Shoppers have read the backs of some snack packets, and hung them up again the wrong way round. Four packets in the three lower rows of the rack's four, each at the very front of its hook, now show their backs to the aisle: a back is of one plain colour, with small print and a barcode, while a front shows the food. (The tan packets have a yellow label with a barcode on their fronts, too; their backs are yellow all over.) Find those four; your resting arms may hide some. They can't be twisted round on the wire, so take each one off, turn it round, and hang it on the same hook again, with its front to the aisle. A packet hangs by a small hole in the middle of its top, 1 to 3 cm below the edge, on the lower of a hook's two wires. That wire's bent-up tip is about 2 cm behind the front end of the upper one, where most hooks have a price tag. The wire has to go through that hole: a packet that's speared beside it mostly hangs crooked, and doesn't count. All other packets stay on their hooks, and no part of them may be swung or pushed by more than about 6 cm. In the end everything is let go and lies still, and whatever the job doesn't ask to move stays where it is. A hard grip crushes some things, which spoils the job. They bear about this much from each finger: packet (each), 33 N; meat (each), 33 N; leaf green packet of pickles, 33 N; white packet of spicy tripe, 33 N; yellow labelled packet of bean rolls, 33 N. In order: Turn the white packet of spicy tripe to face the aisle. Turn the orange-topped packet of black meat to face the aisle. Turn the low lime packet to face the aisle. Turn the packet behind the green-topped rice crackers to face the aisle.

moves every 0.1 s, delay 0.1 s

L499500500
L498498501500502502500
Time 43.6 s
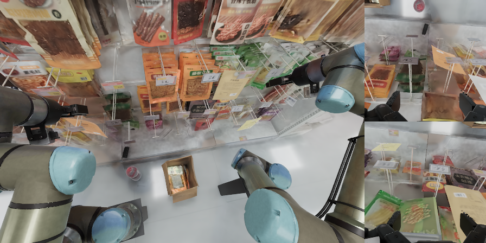C560 R620619369487587548404501472087 L414620315488588546403500475088

L496497502499505503500
L493494504498508506500
L490493505498510507500
L488491506497512508500
L486490506497514509500
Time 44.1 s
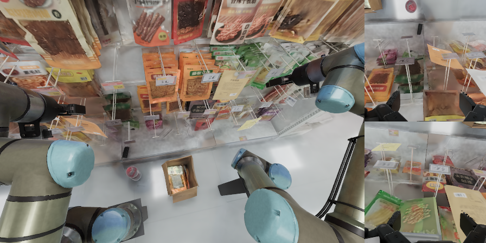C560 R620619369487587548404501472087 L410618317486588546401491488088

L485489507496516510500
L483489507496517512500
L481488508495518512500
L480488508495519512500
L478488508495520512500
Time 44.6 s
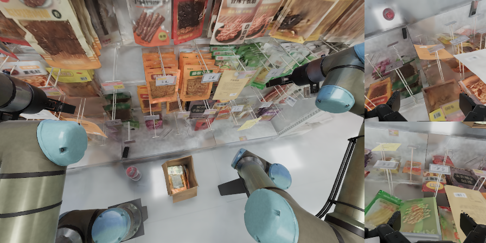C560 R620619369487587548404501472087 L403613320483589543405474516088

L478489507495520512500
L477489507494520512500
L478490507494520512500
L478491507494519512500
L478491506494518511500
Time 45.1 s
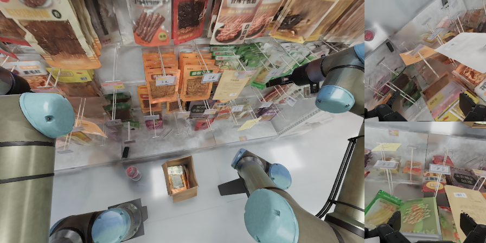C560 R620619369487587548404501472087 L393609323480589541421460547088

L478492505494517510500
L480493505494516509500
L483494504495514507500
L485494503496512506500
L487495502497510505500
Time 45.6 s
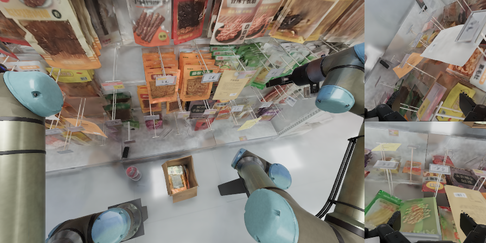C560 R620619369487587548404501472087 L384606325477590538441456568088

L490497502498508504500
L494498502499504503500
L497498501
hold
hold
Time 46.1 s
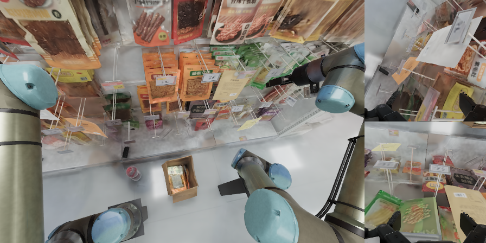C560 R620619369487587548404501472087 L381605325476590538447456572088

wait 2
L497499503499502501500
L488497510498508504500
L476496519497515508500
L467495525497520512500
L464496527496521513500
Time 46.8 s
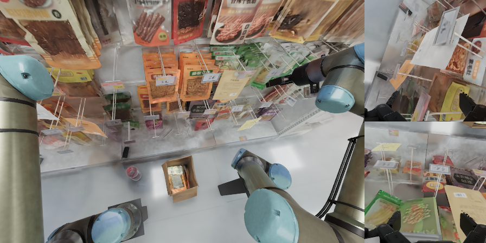C560 R620619369487587548404501472087 L374604331474589539463454581088

L467496523496519512500
L476498516497513508500
L489499507498507504500
L497500502
hold
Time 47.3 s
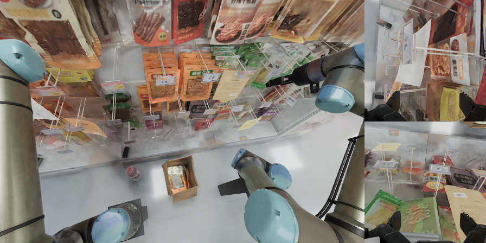C560 R620619369487587548404501472087 L365603337472587540484455588088

hold
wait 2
L495517506
L486549515499500500500
L482564517
L488544510
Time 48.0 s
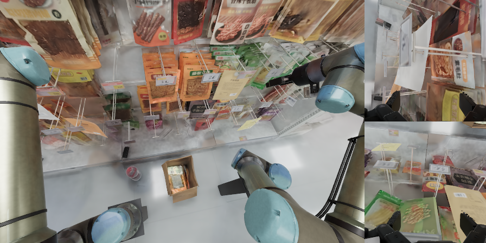C560 R620619369487587548404501472087 L361616341472588539484456588088

L496514503
hold
hold
hold
L501501500499500500481
L500501500499500500481
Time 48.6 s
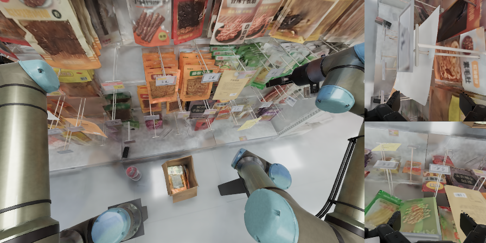C560 R620619369487587548404501472087 L360620341472588539484456588087

L500501500500500500467
L499500500500500500482
L500501500500500500472
L500501500500500500486
L500501501500500500476
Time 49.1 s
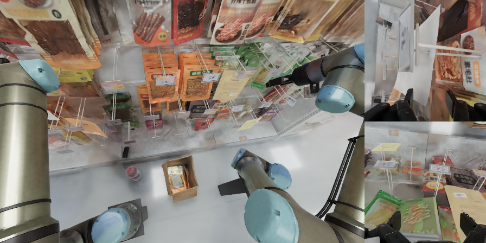C560 R620619369487587548404501472087 L360620342472588538484456589039

L500502501500500500488
L500501500500500500480
L500501501500500500491
L500501500500500500485
L500501500500500500493
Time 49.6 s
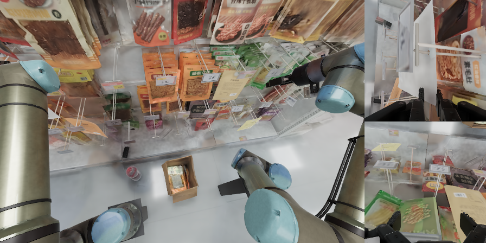C560 R620619369487587548404501472087 L360621342472588538484456589018

L501500501500500500488
L501501500500500500494
L501501500500500500489
L501500500500500500494
L501500500500500500495
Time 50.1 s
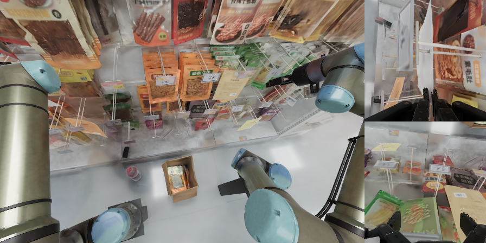C560 R620619369487587548404501472087 L360621342472588538484456589003

hold
hold
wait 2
L501499494497500499499
L502497488493500499499
L502496487492500499499
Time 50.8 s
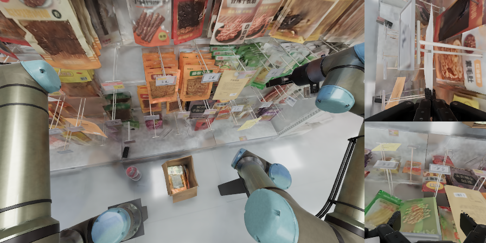C560 R620619369487587548404501472087 L361620340473590535484460590001

L502495488493500499499
L503495488493500498499
L502494488493500499499
L501496487495500500499
L501498487
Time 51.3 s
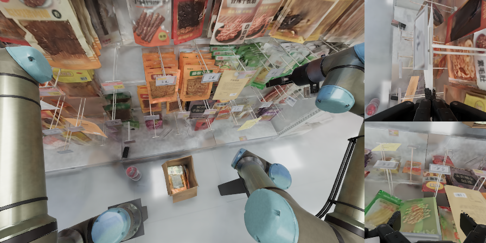C560 R620619369487587548404501472087 L362618334474593525483470594001

L501504492502500500499
L500510498505500501499
L499515503507500501499
L499515504507500501499
L499512504505500501499
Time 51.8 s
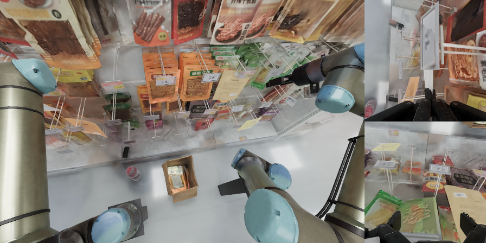C560 R620619369487587548404501472087 L362622333473591532483463591001

L500512502504500501499
L500513500503500501499
L500512499
L500508494502500500499
L501505489
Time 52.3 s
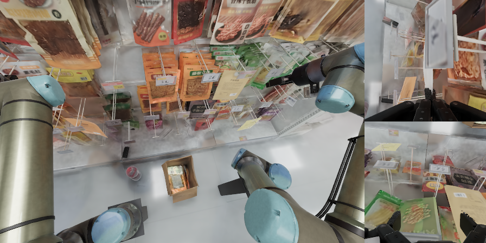C560 R620619369487587548404501472087 L362627334472589536484459590001

L501503490
L502501489
L502500488
L502500487
L501500488
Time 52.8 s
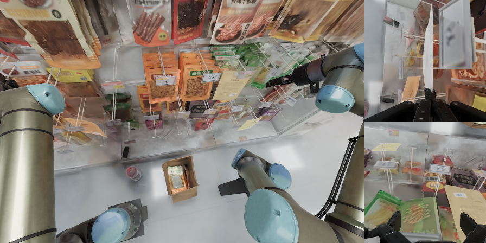C560 R620619369487587548404501472087 L363628328472589537484458589001

L502501486
L502501487
L501498487500497499499
L500495487500494497499
L500496489500494497499
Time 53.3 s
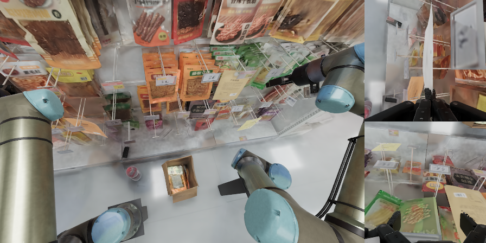C560 R620619369487587548404501472087 L364628322472589536480458589001

L500492490499491496499
L500490489499488495499
L498487486499483492499
L496489486499481491499
L494491487499480491499
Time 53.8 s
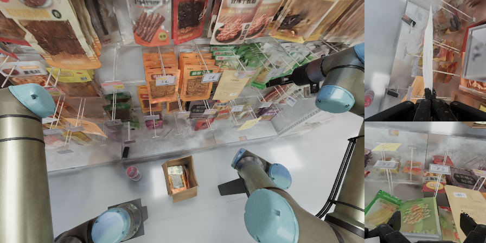C560 R620619369487587548404501472087 L364624317475592529459462583001

L494493487499479492499
L494495488499479492499
L493495489499479491499
L492496490499479491499
L492496490499479492499
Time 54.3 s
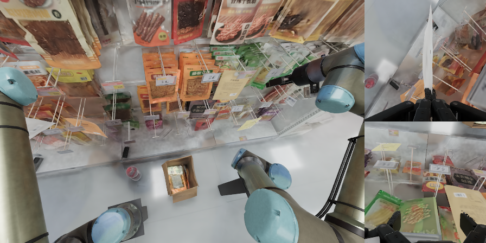C560 R620619369487587548404501472087 L361621311479596520430471565001

L492497490499479492499
L492497491499479492499
L491497491499479492499
L491498492499479493499
L490498492499479493499
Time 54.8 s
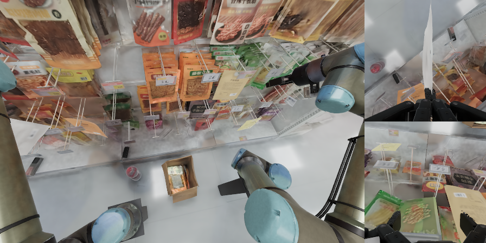C560 R620619369487587548404501472087 L358620307485598513409482538001

L490499493499479493499
L490499494499479492499
L490500494499479493499
L489499495500478493499
L489499496500478494499
